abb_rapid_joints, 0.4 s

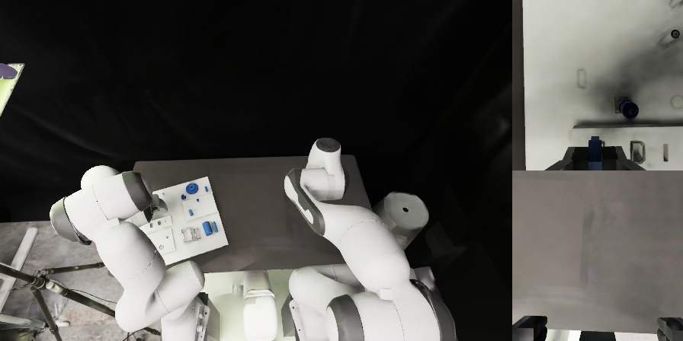R joints 0 -39 0 -159 -1 120 44, 331 -251 311, 1 -1 -100, 2 -100 1, 78. L joints 28 17 -1 -150 2 167 54, 380 443 54, -1 0 -100, 27 -96 0, 8. Camera -178 -7 1208, 57 -4 -82, -6 -100 1
T_ROB_R: MoveAbsJ [0.1,-38.8,-0.2,-158.5,-0.6,120.2,44.4], vmax, fine, tool0;
T_ROB_R: g_MoveTo 78.0;
T_ROB_L: MoveAbsJ [27.9,17.0,-0.9,-149.9,2.4,166.6,54.3], vmax, fine, tool0;
T_ROB_L: g_MoveTo 8.3;

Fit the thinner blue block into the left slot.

T_ROB_L: MoveAbsJ [28.0,17.4,-0.9,-152.0,2.2,169.2,53.9], vmax, fine, tool0;
T_ROB_L: g_MoveTo 2.9;
